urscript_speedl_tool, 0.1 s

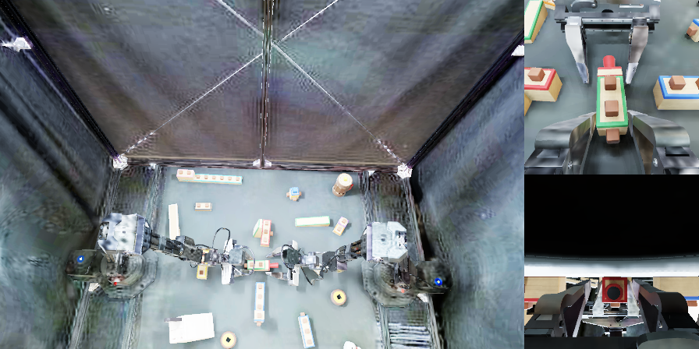R 56 1229 247, -90 43 4, -4 0 -100, 52. L -17 1229 243, 82 57 -3, -3 0 -100, 31. Camera 1246, 2 90 44, 100 -2 0

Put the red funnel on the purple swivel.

speedl(in_tool([0.001, 0.003, 0.007, 0.00, 0.00, 0.00]), a=5) # right
rq_move(41) # right
speedl(in_tool([0.000, 0.000, 0.000, 0.00, 0.00, 0.00]), a=5) # left
rq_move(255) # left
